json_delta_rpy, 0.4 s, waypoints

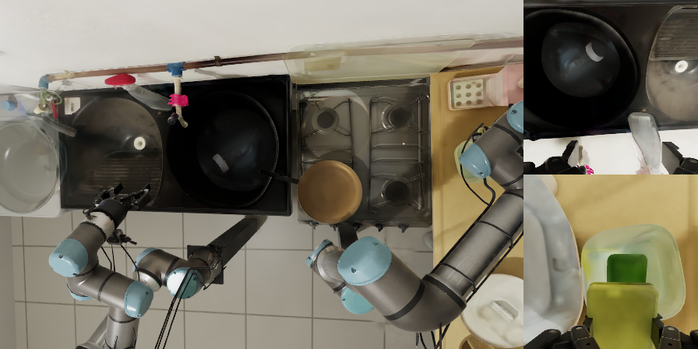R 511 -695 200, -13 -19 -97, -11 98 -18, 59. L 377 366 427, 49 0 -87, 2 100 1, 88. Camera 460 -206 1320, -5 20 -98, 0 -98 -20

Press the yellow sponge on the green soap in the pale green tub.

{"right": {"position": {"x": -43.1, "y": -5.0, "z": -20.0}, "rotation": {"roll": 7.0, "pitch": 6.9, "yaw": 30.7}, "grip": 0.22}}
